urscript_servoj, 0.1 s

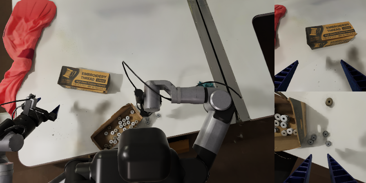R joints -96 -53 73 -117 -96 87 -43, 288 -95 121, 0 -1 -100, 63 -77 1, 37. L joints 46 67 57 -122 109 50 119, 339 417 222, 74 -31 -60, -39 -92 -1, 103. Camera 71 -1 1221, 29 -2 -96, -5 -100 1
servoj([-1.6703, -0.9263, 1.2781, -2.0371, -1.6824, 1.5253, -0.7446]) # right
rq_move(163) # right
servoj([0.8008, 1.1709, 0.9999, -2.1300, 1.9008, 0.8810, 2.0705]) # left
rq_move(0) # left

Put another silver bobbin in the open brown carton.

servoj([-1.6034, -0.9978, 1.3092, -2.0788, -1.6308, 1.4863, -0.7916]) # right
rq_move(162) # right
